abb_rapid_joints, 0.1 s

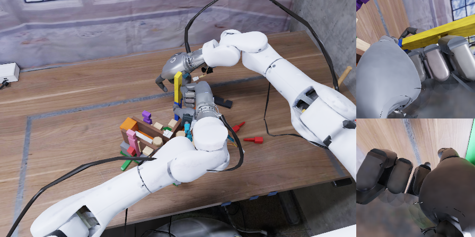R joints 5 -19 -53 -39 -45 44 26, 673 -24 116, 0 7 -100, -76 -65 -4, 25, tips -31 -140 247, -30 -176 249, -8 -135 151, 11 -139 143, 32 -146 135. L joints 17 20 70 -115 110 -16 -76, 552 -26 211, 62 61 -49, 73 -68 9, 20, tips -20 153 238, -20 180 239, 0 141 147, 18 144 139, 35 150 128. Camera 48 86 883, 55 -12 -83, -21 -98 0
T_ROB_R: MoveAbsJ [5.1,-18.5,-53.2,-38.7,-45.1,43.5,26.4], vmax, fine, tool0;
T_ROB_R: g_MoveTo 25.4;
T_ROB_R: Set_thumb [-30.9,-140.2,246.9];
T_ROB_R: Set_index [-30.0,-175.9,249.3];
T_ROB_R: Set_middle [-8.2,-134.8,151.4];
T_ROB_R: Set_ring [11.0,-138.5,142.9];
T_ROB_R: Set_little [32.3,-146.0,135.2];
T_ROB_L: MoveAbsJ [16.8,20.2,69.7,-115.0,109.9,-15.8,-76.0], vmax, fine, tool0;
T_ROB_L: g_MoveTo 19.9;
T_ROB_L: Set_thumb [-20.3,152.5,238.1];
T_ROB_L: Set_index [-19.8,180.3,238.9];
T_ROB_L: Set_middle [0.2,141.2,146.5];
T_ROB_L: Set_ring [17.9,144.5,138.6];
T_ROB_L: Set_little [35.4,150.0,128.3];

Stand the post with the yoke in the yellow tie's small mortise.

T_ROB_R: g_MoveTo 24.5;
T_ROB_R: Set_index [-30.0,-176.1,249.4];
T_ROB_R: Set_middle [-8.3,-134.9,151.3];
T_ROB_L: MoveAbsJ [17.4,19.7,69.4,-114.7,110.2,-16.0,-75.9], vmax, fine, tool0;
T_ROB_L: g_MoveTo 0.0;
T_ROB_L: Set_thumb [-20.3,152.4,238.2];
T_ROB_L: Set_index [-20.0,181.1,239.2];
T_ROB_L: Set_ring [17.9,144.5,138.5];
